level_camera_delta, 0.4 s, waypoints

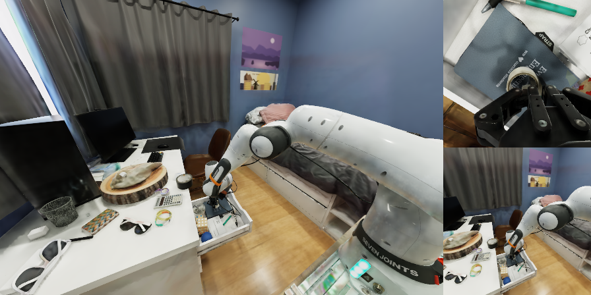R -61 718 653, 1 100 0, -46 1 -89, 9. Camera 523, -1 39 92, 100 1 0

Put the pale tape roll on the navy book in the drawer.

R496508504500500501525
